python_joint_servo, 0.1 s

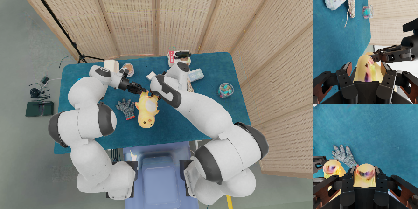R joints 51 4 -29 -132 37 133 -26, 458 17 199, -10 41 -91, -40 -85 -34, 35. L joints 4 23 4 -117 -59 89 10, 485 96 210, -29 -90 -33, -10 -32 94, 60. Camera 75 20 1170, 32 -1 -95, -2 -100 0
right.servo_j([0.894, 0.076, -0.502, -2.297, 0.653, 2.321, -0.462])
right.gripper.move(0.035)
left.servo_j([0.067, 0.400, 0.071, -2.049, -1.038, 1.553, 0.175])
left.gripper.move(0.060)

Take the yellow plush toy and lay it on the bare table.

right.gripper.move(0.000)
left.servo_j([0.060, 0.393, 0.067, -2.066, -1.045, 1.571, 0.181])
